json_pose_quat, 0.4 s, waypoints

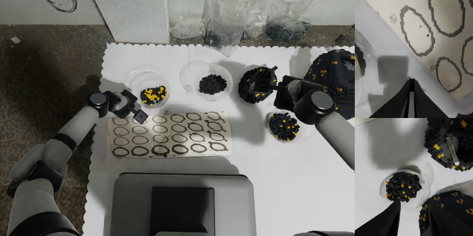R 447 -306 233, 9 -3 -100, 97 -23 10, 33. L 452 244 48, 1 1 -100, -82 57 0, 5. Camera 198 9 939, 25 3 -97, 4 -100 -2
{"right": {"position": [0.447, -0.306, 0.233], "rotation": [0.042, 0.784, 0.618, 0.026], "gripper": 0.033}, "left": {"position": [0.452, 0.244, 0.048], "rotation": [0.005, -0.464, 0.886, 0.002], "gripper": 0.005}}

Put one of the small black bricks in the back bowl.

{"right": {"position": [0.448, -0.307, 0.233], "rotation": [0.043, 0.785, 0.618, 0.026], "gripper": 0.034}, "left": {"position": [0.449, 0.240, 0.070], "rotation": [0.004, -0.468, 0.884, -0.007], "gripper": 0.003}}
